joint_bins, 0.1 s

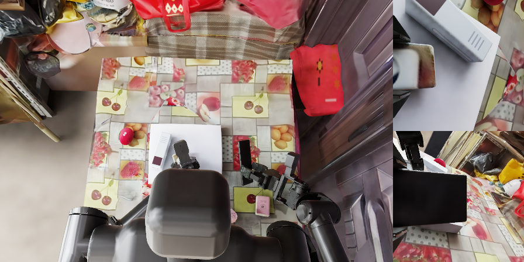R joints 33 -42 2 -110 -64 30 26, 310 -195 150, 50 76 -41, 35 -61 -71, 75. L joints 7 12 -43 -105 60 19 81, 324 50 84, 48 22 -85, 40 -92 -1, 62. Camera 24 -21 1380, 32 2 -95, 7 -100 0

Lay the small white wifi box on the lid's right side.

128 128 128 128 128 128 128 81 123 125 124 130 128 134 127 51
